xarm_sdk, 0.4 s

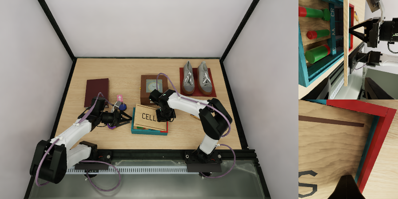R 201 -102 66, -3 -4 -100, 14 -99 4, 0. L 171 105 139, 6 -92 -39, 0 -39 92, 42. Camera -179 -1 961, 50 -1 -86, 0 -100 1
right.set_servo_cartesian([201.3, -101.7, 66.5, 177.9, 2.2, 8.2])
right.set_gripper_position(0)
left.set_servo_cartesian([171.4, 104.7, 138.8, 112.7, -1.4, 3.0])
left.set_gripper_position(390)

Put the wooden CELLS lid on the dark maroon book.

right.set_servo_cartesian([205.3, -98.0, 62.2, 178.3, 1.7, 8.7])
left.set_servo_cartesian([173.9, 62.7, 118.5, 113.6, -1.4, 2.7])
left.set_gripper_position(391)
